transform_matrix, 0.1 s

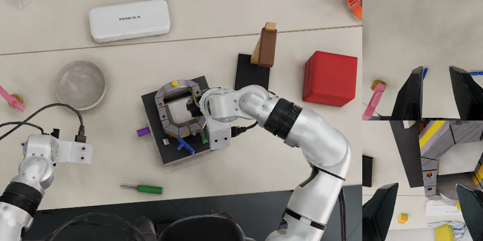R 327 -59 122, 33 11 -94, -9 99 8, 60. L 267 298 64, 13 19 -97, -98 18 -9, 28. Camera 93 22 938, 24 -3 -97, -12 -99 0
right matrix: -0.941 -0.090 0.327 0.327 -0.057 0.992 0.109 -0.059 -0.334 0.084 -0.939 0.122; gripper: 0.060
left matrix: -0.157 -0.980 0.126 0.267 -0.965 0.179 0.194 0.298 -0.212 -0.091 -0.973 0.064; gripper: 0.028

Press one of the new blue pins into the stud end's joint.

right matrix: -0.965 0.186 0.187 0.320 0.234 0.931 0.281 -0.065 -0.121 0.315 -0.941 0.131; gripper: 0.083
left matrix: -0.355 -0.913 0.202 0.293 -0.798 0.408 0.443 0.356 -0.487 -0.004 -0.874 0.049
